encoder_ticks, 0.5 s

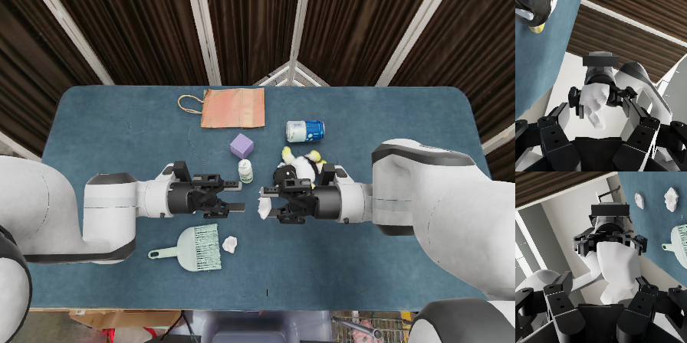R joints 13 17 -18 -141 85 82 -93, 409 -30 211, -5 100 0, -35 -2 -94, 66. L joints 11 23 -5 -139 -87 86 7, 426 32 190, 3 -100 8, 35 8 93, 70. Camera 225 -20 849, 38 2 -93, 4 -100 0
2193,2247,1841,441,3018,2985,988,66,2169,2315,1995,462,1062,3029,2128,70

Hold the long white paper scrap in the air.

2193,2247,1841,441,3018,2985,988,67,2148,2357,1941,469,974,3035,2240,70
